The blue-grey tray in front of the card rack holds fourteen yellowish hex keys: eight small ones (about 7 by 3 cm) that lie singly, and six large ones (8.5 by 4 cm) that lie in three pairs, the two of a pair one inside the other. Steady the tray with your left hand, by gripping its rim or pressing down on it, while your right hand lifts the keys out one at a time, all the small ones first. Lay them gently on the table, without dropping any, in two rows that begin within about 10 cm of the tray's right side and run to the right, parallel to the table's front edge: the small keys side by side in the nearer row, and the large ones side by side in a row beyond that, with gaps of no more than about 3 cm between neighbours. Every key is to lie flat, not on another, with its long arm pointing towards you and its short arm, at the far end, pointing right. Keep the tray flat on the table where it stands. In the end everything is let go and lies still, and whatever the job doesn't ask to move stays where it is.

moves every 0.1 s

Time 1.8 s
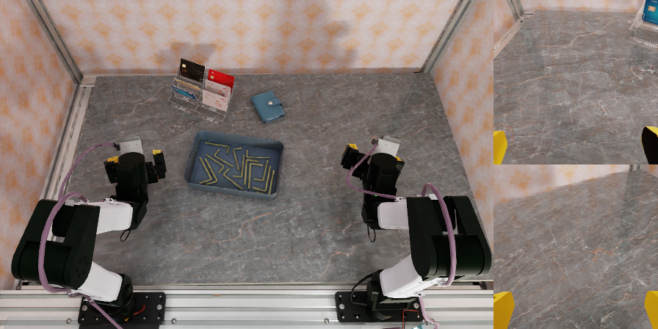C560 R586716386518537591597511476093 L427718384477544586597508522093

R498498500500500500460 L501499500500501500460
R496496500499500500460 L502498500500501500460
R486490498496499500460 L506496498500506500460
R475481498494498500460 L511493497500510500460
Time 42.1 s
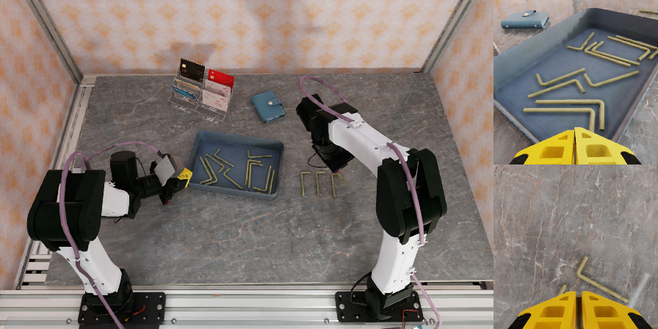C560 R563717378538590520549499413004 L465725373580536548549506413000

R546504502506547498496 L496519491490497502500
R537514500505536497496 L496519492490497502500
R529519502505528497496 L496519491490497502500
R520516502504519497496 L496519491490497502500
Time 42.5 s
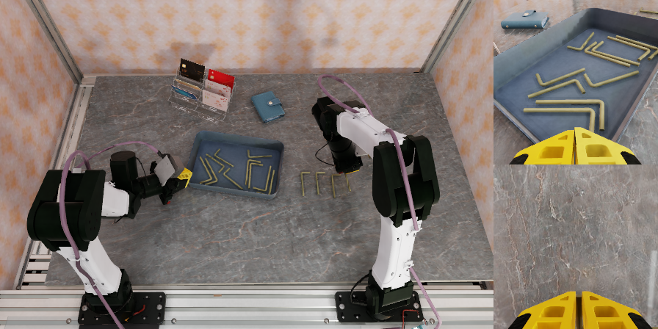C560 R576727379544590503508500400004 L465725373580536548549506413000

R515515503504513497496 L496519491490497502500
R512511501503508497496 L496519491490497502500
R509508500502505497496 L496519492490497502500
R508503500502503498496 L496519492490497503500
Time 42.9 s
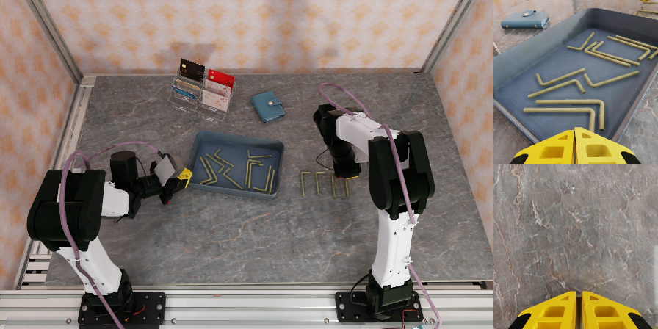C560 R578735379544590500501499400004 L465725373580536548549506413000

R507499501503503498496 L496519491490497502500
R507498500502502498496 L496519491490497502500
R507497500502502498496 L496519491490497502500
R505498499500501498496 L496519492490497502500
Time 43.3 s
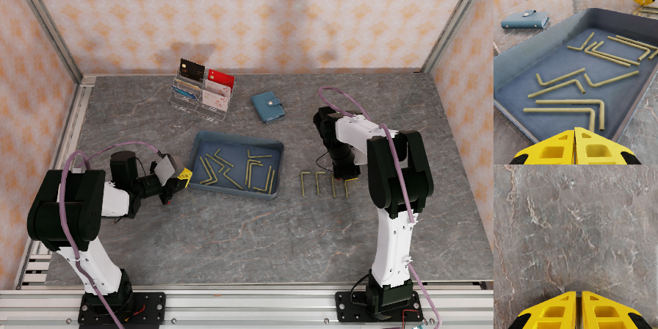C560 R578737379544590500500500400004 L465725373580536548549506413000

R503501497 L496519492490497502500
R504501497 L496519491490497502500
R504501498 L496519491490497502500
R504500498 L496519491490497502500
R504500497 L496519491490497502500
R504501497 L496519492490497502500
R504501497 L495519491490497502500
R504501497 L496519491490497502500
R504501497 L496519491490497502500
R502494499500500499514 L496519491490497502500
R500487500500500500506 L496519492490497502500
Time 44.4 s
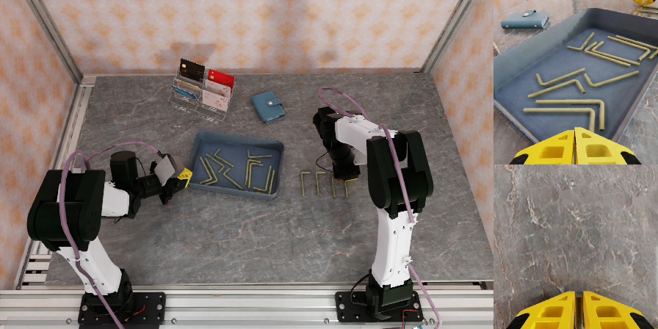C560 R578737379545589500501500400009 L465725373580536548549506413000

R499476500500500500508 L496519491490497502500
R499466501 L496519491490497502500
R494438497496494502513 L496519491490497503500
R489414492491488503511 L496519491490497502500
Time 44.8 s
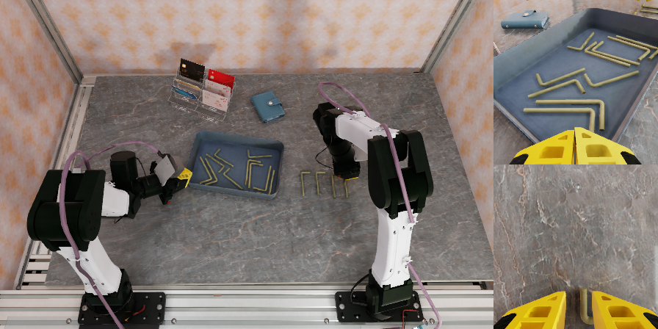C560 R577732380544590499502498400021 L465725373580536548549506413000

R470419499493476506506 L496519492490497502500
R453433505496465509500 L496519491490497502500
R435453508496453510500 L496519491490497502500
R425466512497446511500 L496519491490497502500
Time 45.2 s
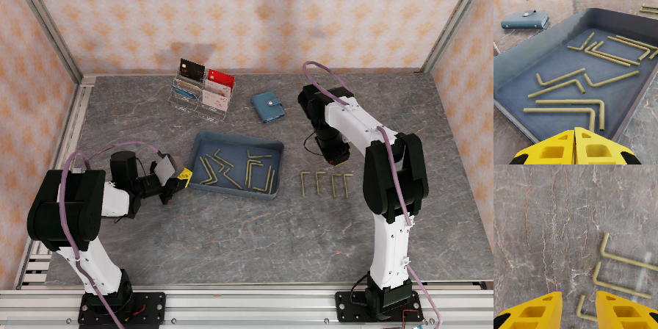C560 R561719385535593509536496407024 L465725373580536548549506413000

R418470518500440509500 L496519491490497502500
R412475523503437507500 L496519492490497503500
R407478529507435504500 L496519491490497502500
R405481532510435502500 L496519491490497502500
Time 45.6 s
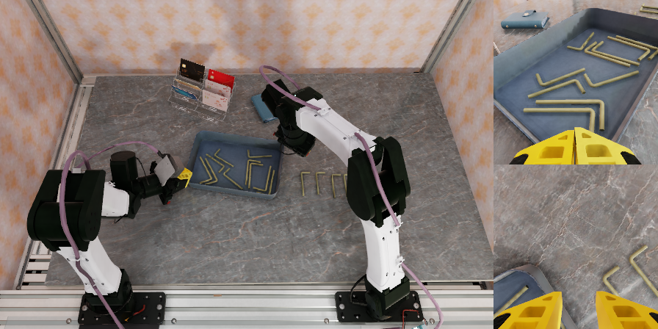C560 R537717389520595524579499438024 L465725373580536548549506413000

R410488532514441501500 L496519491490497502500
R415492531516447501500 L496519491490497502500
R432502527516459501500 L496519491490497503500
R443510525515468502500 L496519491490497502500
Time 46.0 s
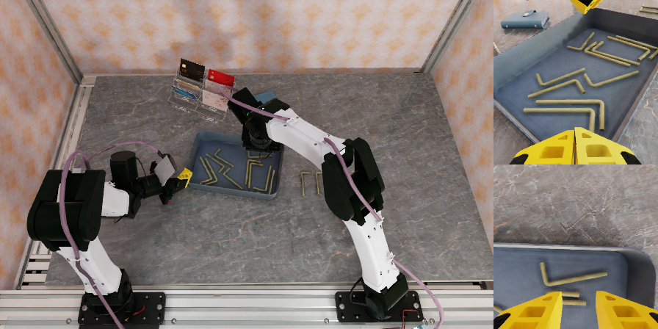C560 R510723395503592538600500492024 L465725373580536548549506413000

R461513519512479502500 L496519491490497502500
R474516513509486502500 L496519491490497502500
R484513508506492502500 L496519491490497502500
R489509506505495502500 L496519492490497502500
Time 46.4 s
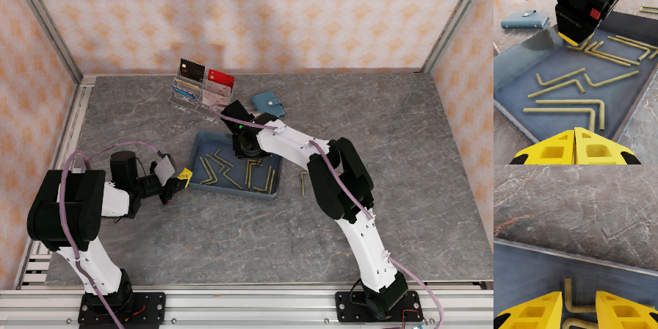C560 R505734396499591541600498506024 L465725373580536548549506413000

R490501506505497503500 L496519491490497502500
R491496506504498503500 L496519491490497502500
R491494506504498503500 L496519492490497503500
R492496505504499503500 L496519492490497503500
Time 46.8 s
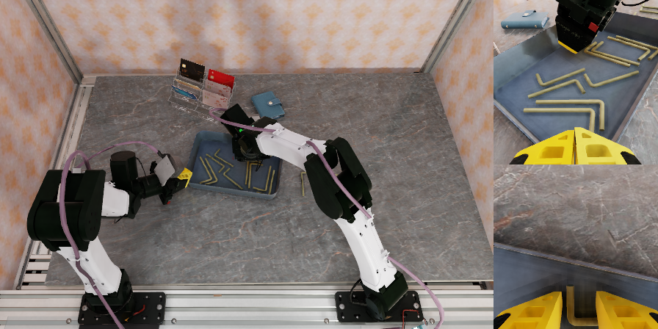C560 R504736397498591542600499507024 L465725373580536548549506413000

R495499504503499502500 L496519491490497502500
R498502503502500501500 L496519491490497502500
R499502501 L496519491490497502500
R500502500 L496519491490497502500
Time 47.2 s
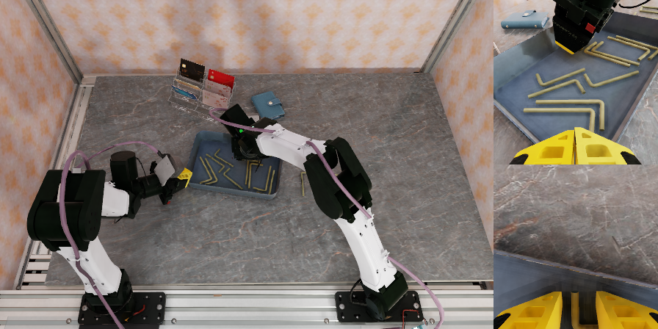C560 R503736398497590544600500507024 L465725373580536548549506413000

R500502500 L496519491490497503500
R500502499 L495519492490497503500
R501502499 L496519491490497502500
R501502499 L496519491490497502500
R500502499 L496519491490497502500
R501502499 L496519492490497502500
R501503499500500500476 L496519491490497502500
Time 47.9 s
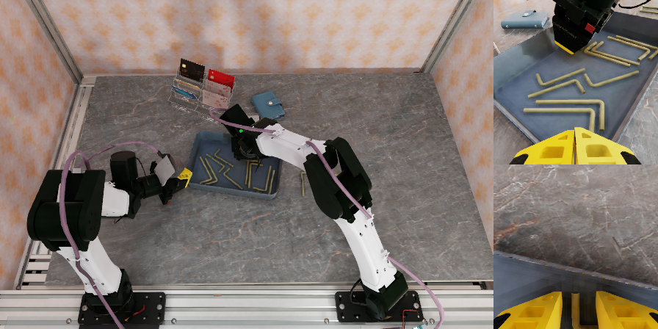C560 R503736398497590544600500507024 L465725373580536548549506413000

R501503499500500500476 L496519492490497503500
R501505498499500499491 L496519491490497503500
R501505497 L496519491490497502500
R501492498 L496519491490497502500
R501478498 L496519491490497502500
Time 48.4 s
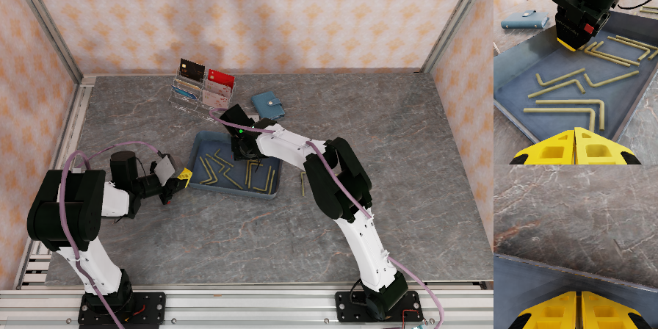C560 R503736398496589545600501506004 L465725373580536548549506413000

R508451493497502497497 L496519492490497502500
R514423489495504496497 L496519491490497502500
R518415495500511500497 L496519492490497503500
R523417500506518503497 L495519491490497503500
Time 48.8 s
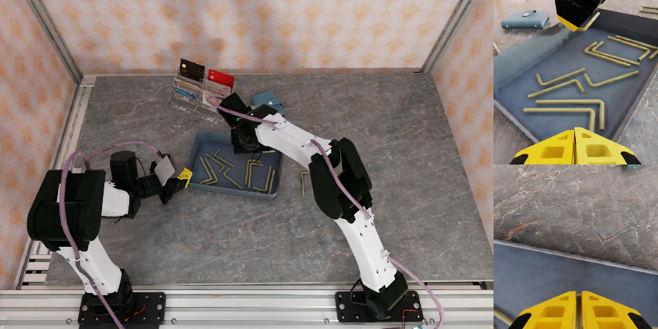C560 R505726397501592540600497503004 L465725373580536548549506413000

R544436495507529503497 L495519492490497502500
R559445493509537503497 L496519491490497502500
R579451490510545502497 L496519491490497502500
R592455486510551501497 L496519491490497503500
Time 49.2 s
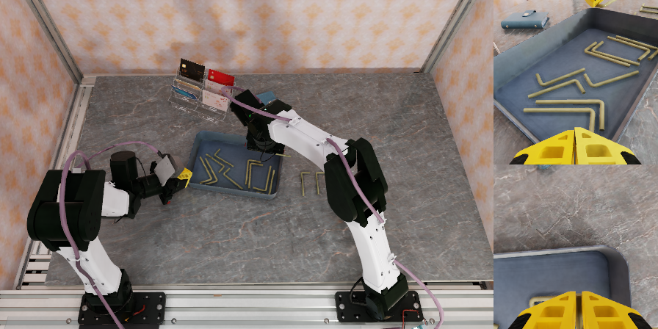C560 R517722394512592538597497477004 L465725373580536548549506413000

R598458483510554500496 L496519491490497502500
R600460480510556499496 L496519492490497502500
R600462477509556499496 L496519491490497502500
R600463475509555498496 L496519491490497502500
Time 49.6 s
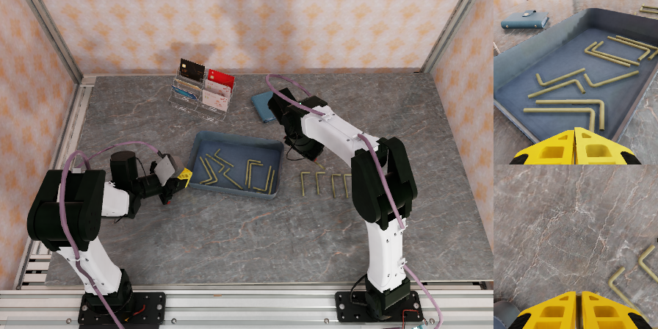C560 R550720388534590526567496426004 L465725373580536548549506413000

R597465476509553498496 L496519491490497503500
R593466477509550497496 L496519492490497503500
R580478481510543497496 L495519492490497502500
R570490484509537497496 L496519491490497502500
